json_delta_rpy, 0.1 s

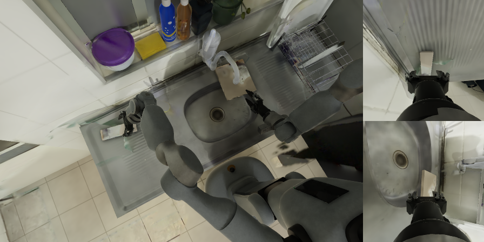R 507 -146 33, 86 0 -50, 50 0 86, 63. L 650 526 55, 11 55 -83, -98 20 0, 87. Camera 362 340 1076, 17 -10 -98, -46 -89 1

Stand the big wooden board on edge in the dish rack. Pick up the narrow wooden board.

{"right": {"position": {"x": 5.2, "y": -0.8, "z": -3.4}, "grip": 0.63}, "left": {"position": {"x": 1.3, "y": 5.4, "z": -6.4}, "rotation": {"roll": -0.2, "pitch": 0.0, "yaw": 0.0}, "grip": 0.86}}
